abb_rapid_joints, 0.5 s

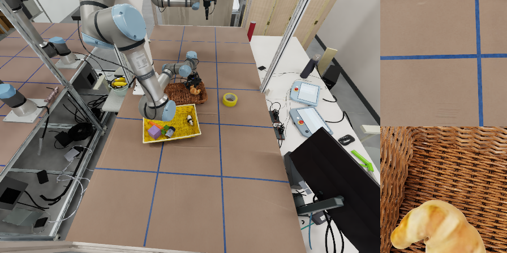R joints 24 -53 96 -91 106 139, 372 -87 50, 1 0 -100, -92 -40 -1, 46. L joints -92 -86 -92 -99 -132 -3, 489 865 227, 9 6 -99, -2 -100 -7, 87. Camera 419 -1138 999, -4 57 -82, 100 6 0
T_ROB_R: MoveAbsJ [24.2,-53.2,96.1,-91.3,105.9,138.8], vmax, fine, tool0;
T_ROB_R: g_MoveTo 45.8;
T_ROB_L: MoveAbsJ [-91.9,-86.1,-92.3,-98.5,-132.0,-3.1], vmax, fine, tool0;
T_ROB_L: g_MoveTo 87.5;

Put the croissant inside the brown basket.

T_ROB_R: MoveAbsJ [23.7,-53.3,94.2,-89.1,105.6,139.1], vmax, fine, tool0;
T_ROB_R: g_MoveTo 75.4;
